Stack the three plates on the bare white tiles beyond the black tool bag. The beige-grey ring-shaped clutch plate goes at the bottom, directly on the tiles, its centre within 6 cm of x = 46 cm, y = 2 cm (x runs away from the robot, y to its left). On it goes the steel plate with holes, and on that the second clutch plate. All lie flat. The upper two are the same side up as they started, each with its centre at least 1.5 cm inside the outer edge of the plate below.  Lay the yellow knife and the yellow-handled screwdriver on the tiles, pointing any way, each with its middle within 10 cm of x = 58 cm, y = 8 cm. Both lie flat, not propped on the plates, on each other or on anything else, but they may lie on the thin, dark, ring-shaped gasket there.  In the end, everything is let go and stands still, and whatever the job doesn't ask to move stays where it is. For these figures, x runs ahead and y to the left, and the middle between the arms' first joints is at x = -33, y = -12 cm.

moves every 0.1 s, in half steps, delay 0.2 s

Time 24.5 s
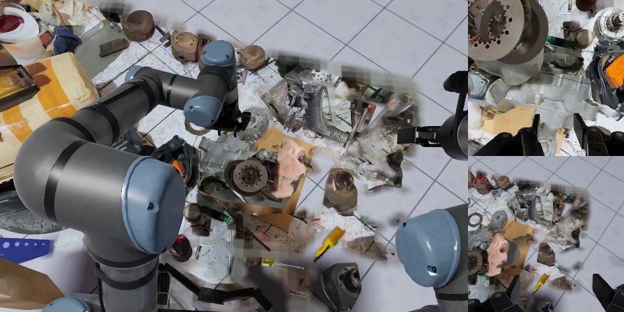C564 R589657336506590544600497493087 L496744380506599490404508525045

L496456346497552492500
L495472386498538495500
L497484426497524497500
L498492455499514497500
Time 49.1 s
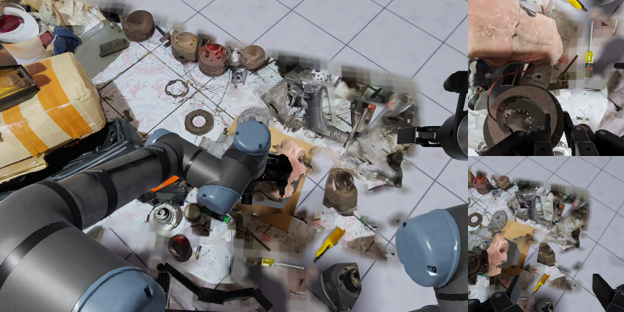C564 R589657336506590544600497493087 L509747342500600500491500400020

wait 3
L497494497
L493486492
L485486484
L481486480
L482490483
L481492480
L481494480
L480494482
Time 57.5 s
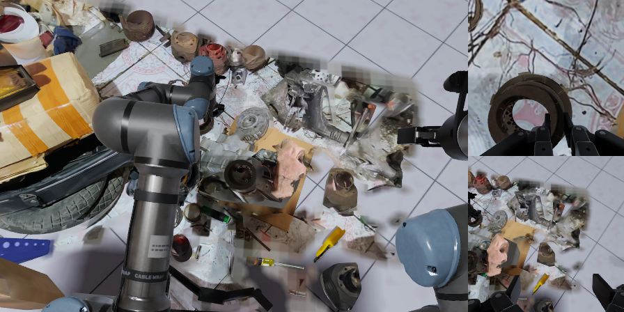C564 R589657336506590544600497493087 L476817441500600499600500492020

L500502500502500501529
L500502500502500501529
L501502498500500500529
L501500498500500500524
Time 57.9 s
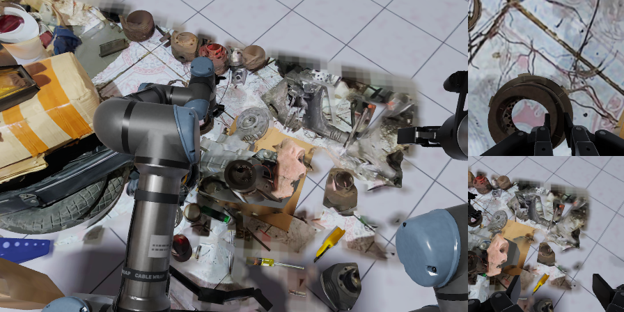C564 R589657336506590544600497493087 L476817441500600500600500492025

L501500498500500500507
hold
hold
hold
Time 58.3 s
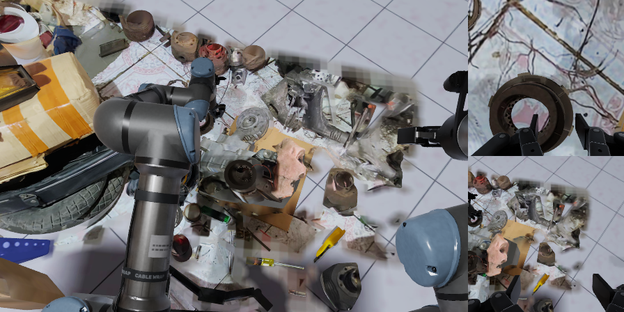C564 R589657336506590544600497493087 L476817441500600500600500492049

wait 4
L501488503
L501478503
L499468502
L500464500
L500462500
L500460500
L500470500
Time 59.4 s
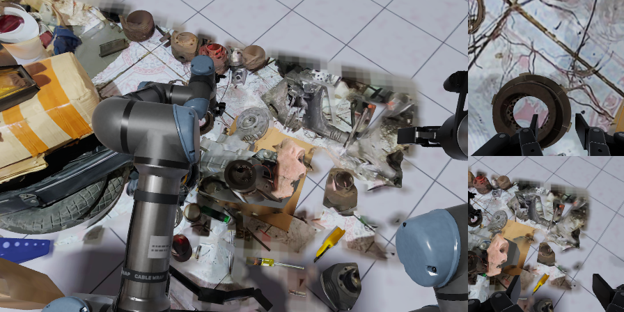C564 R589657336506590544600497493087 L476814441500600500600500492049

L500480500
L499488497
L499494497
hold
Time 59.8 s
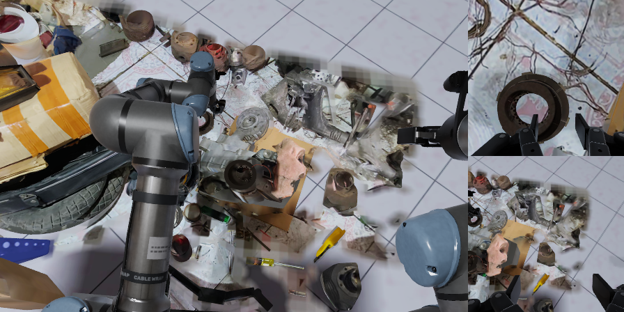C564 R589657336506590544600497493087 L476810441500600500600500492049

hold
hold
hold
hold
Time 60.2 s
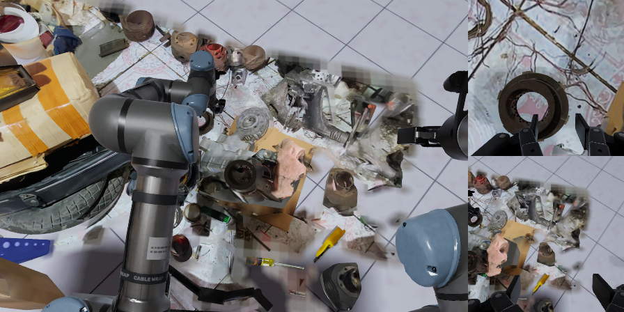C564 R589657336506590544600497493087 L476809441500600500600500492049

L504496500
L518474495504502502500
L538442484508506502500
L562400469514508502500
L587358450522512501500
L607320426528514502500
L622286397532516502500
L597328413526512501500
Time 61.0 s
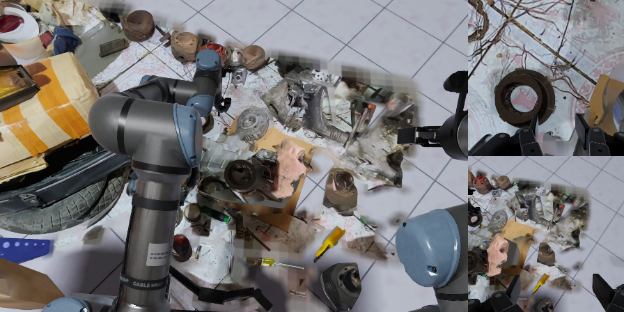C564 R589657336506590544600497493087 L486793435499600508599502487049

L603310386530514501500
L605294357534514498500
L584334380528512497500
L587314344533514495500
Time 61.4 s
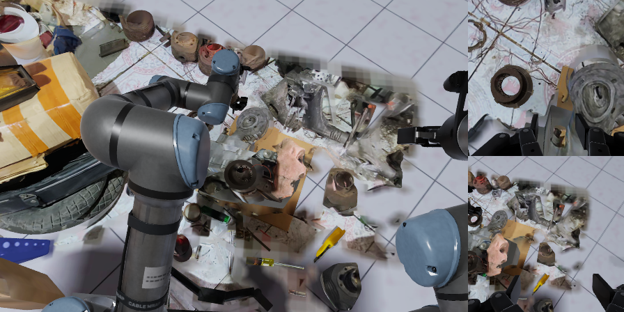C564 R589657336506590544600497493087 L497773425499598519598504482049

L583302309536516492500
L564342340531514494500
L559328303535516492500
L547326273537516491500
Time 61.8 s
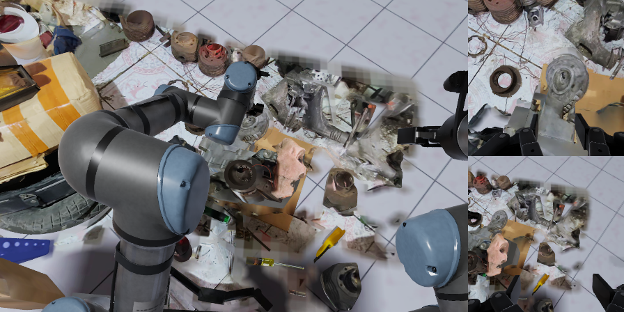C564 R589657336506590544600497493087 L508750405503595532597505477049

L533362313530512492500
L522360284534514489500
L505366263535514485500
L500396308528512487500
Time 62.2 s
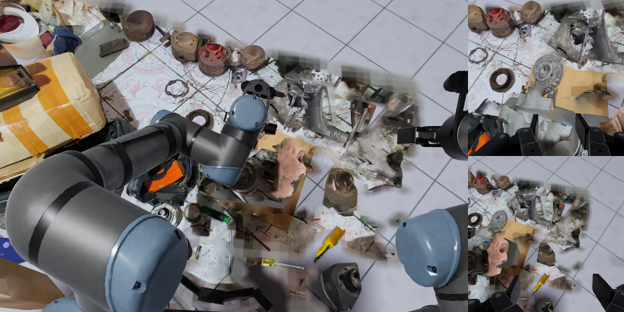C564 R589657336506590544600497493087 L513731381508589545596505472049

L484400286530514483500
L468412276531514481500
L452420260532516477500
L457442311525512483500
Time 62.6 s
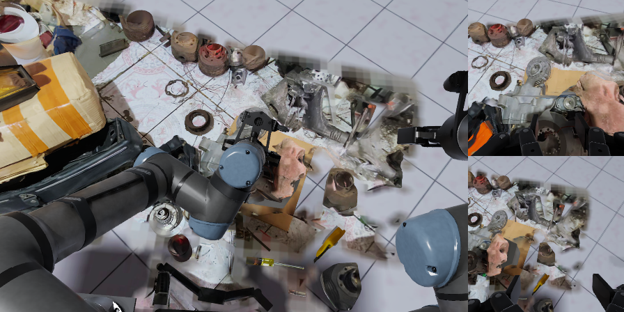C564 R589657336506590544600497493087 L513718356516582555594503467049

L447454317525512483500
L441468330524510482500
L437476335522510481500
L437484350520510481500
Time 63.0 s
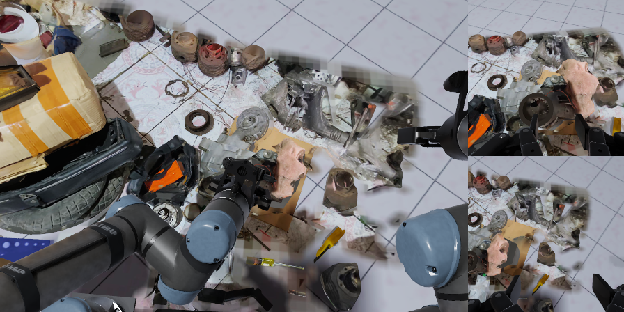C564 R589657336506590544600497493087 L507710331526573563593500462049

L443492375516508483500
L456496409512506488500
L471498443508504493500
L485500467504502495500
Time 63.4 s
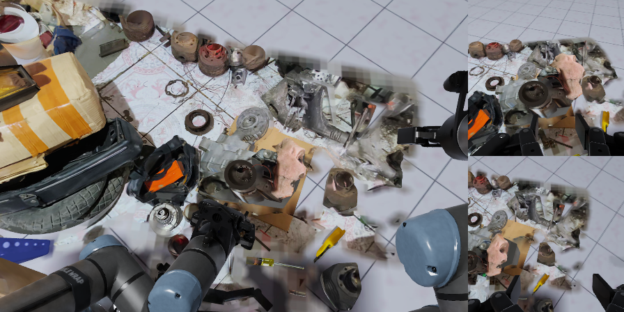C564 R589657336506590544600497493087 L499708313534565568591496458049

L492500483
L497500492
hold
hold
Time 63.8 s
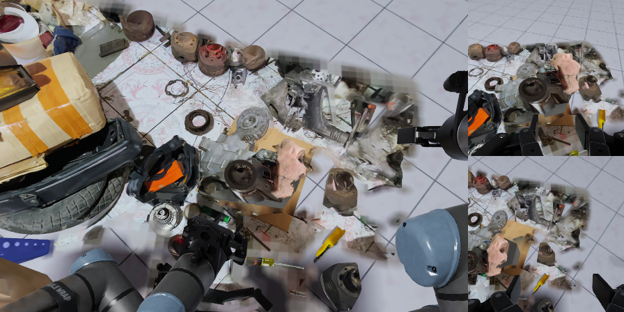C564 R589657336506590544600497493087 L498708310535564568590496458049

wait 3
L504504502499502502500
L515516507498508510500
L532536512493518519500
L554562521488530532500
L573592527483542543500
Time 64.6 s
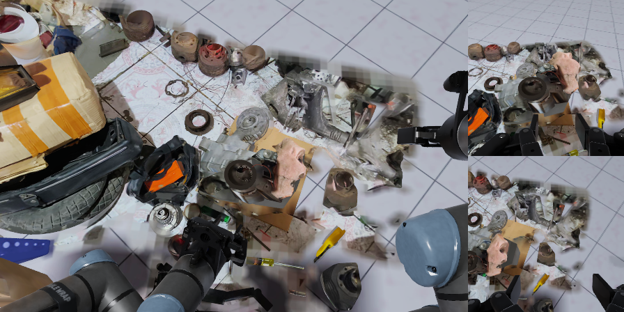C564 R589657336506590544600497493087 L499710310535566567589498455049

L591624533477552551500
L601656535472564557500
L606686533468574560500
L607716527462582559500
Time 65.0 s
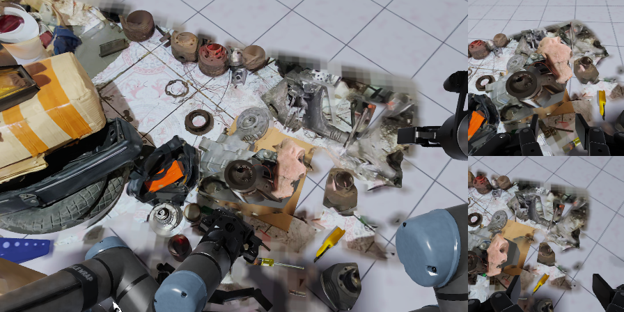C564 R589657336506590544600497493087 L509723314533578553577510437049

L601742520457588555500
L574692512466568541500
L565706501464568536500
L554718492460570530500
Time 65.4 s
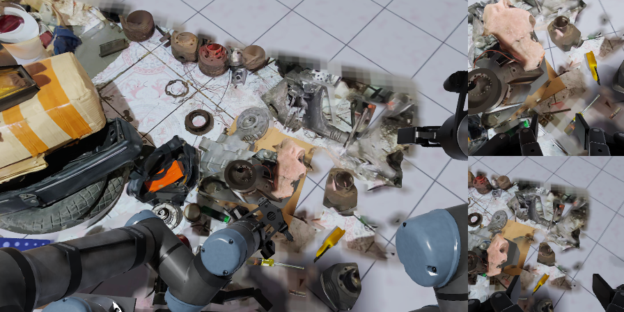C564 R589657336506590544600497493087 L520746316527591532552514416049

L549740480455574526500
L541754468452576522500
L526698472462558516500
L517692464463554509500
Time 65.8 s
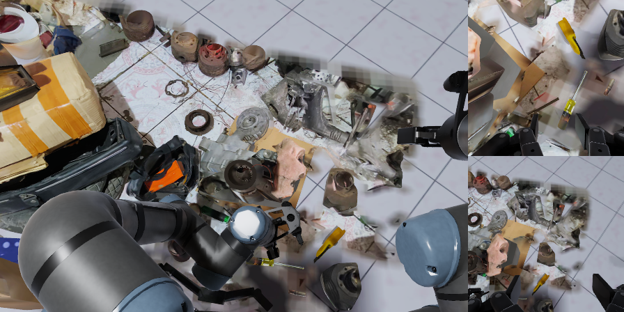C564 R589657336506590544600497493087 L528776315521598506521502402049

L509678460464550506500
L505670456465546504500
L499650458471540502500
L498616466478530501500
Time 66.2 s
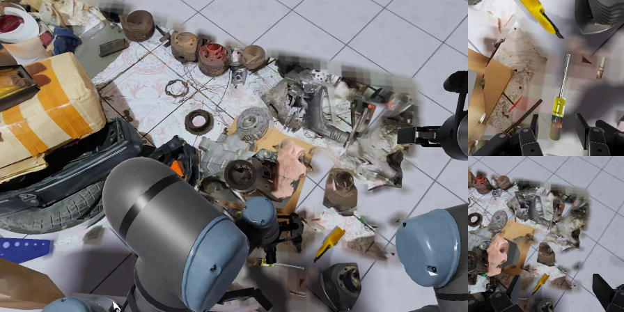C564 R589657336506590544600497493087 L529795311517598490502489401049

L497576477485520500500
L498546486491512500500
L499524493494506499500
L500512496
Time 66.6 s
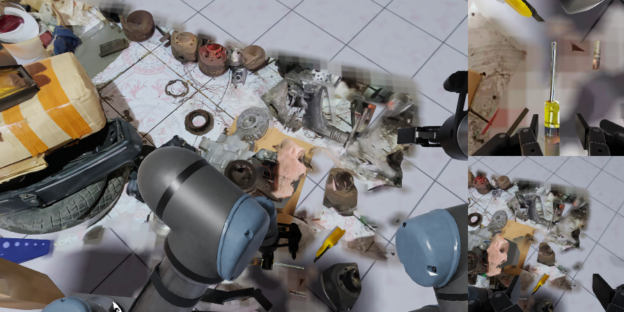C564 R589657336506590544600497493087 L529809307515597479489480403049

L499506497
hold
hold
hold
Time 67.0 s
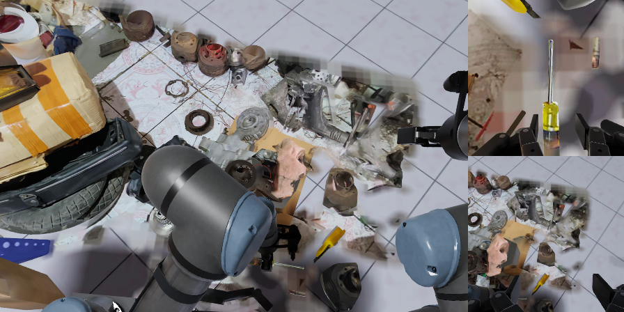C564 R589657336506590544600497493087 L529810306515596477488479403049

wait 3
L499510502
L497522501
L497522501
L497528501
L497528501
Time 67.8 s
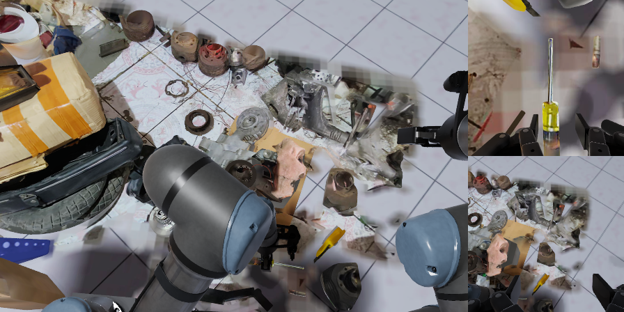C564 R589657336506590544600497493087 L529812306515596477489479403049

L497528501
L497528501
L497528501
L497526501
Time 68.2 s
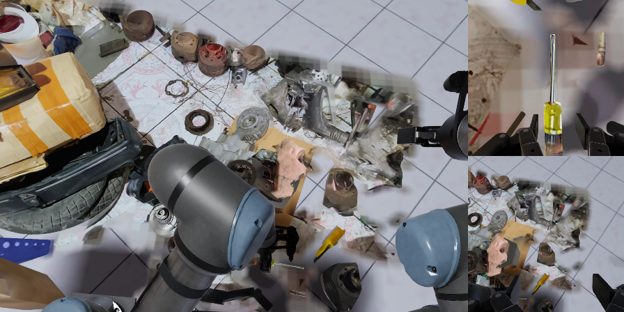C564 R589657336506590544600497493087 L528815306515596477489479403049

L498524499
L500516500
L500510500
L500506500502500501460
